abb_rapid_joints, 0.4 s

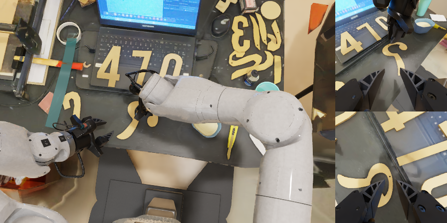R joints -2 -85 -35 -81 109 37 -13, 393 98 40, 13 26 -96, 90 -45 0, 28. L joints 143 44 -75 -131 -81 -27 17, 284 210 85, 46 -45 -77, -69 -72 0, 47. Camera 157 -7 998, 22 3 -97, 14 -99 0
T_ROB_R: MoveAbsJ [-2.1,-85.3,-35.4,-81.1,108.9,36.9,-12.7], vmax, fine, tool0;
T_ROB_R: g_MoveTo 28.5;
T_ROB_L: MoveAbsJ [142.9,44.1,-74.7,-130.7,-80.9,-27.4,17.4], vmax, fine, tool0;
T_ROB_L: g_MoveTo 46.7;

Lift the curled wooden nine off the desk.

T_ROB_R: MoveAbsJ [-2.9,-85.7,-35.8,-80.2,108.5,36.7,-12.5], vmax, fine, tool0;
T_ROB_R: g_MoveTo 30.0;
T_ROB_L: g_MoveTo 46.8;
